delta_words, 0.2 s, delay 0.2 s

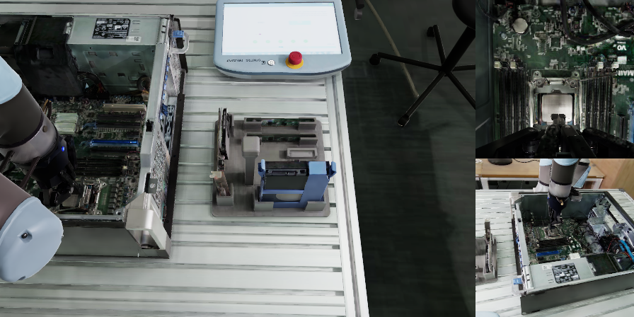R -294 665 284, -1 100 0, 2 0 100, 0. Camera 734, -1 89 46, 100 1 0

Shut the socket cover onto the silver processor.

R right 3 down 5 near 1 tipaway 0 close 1
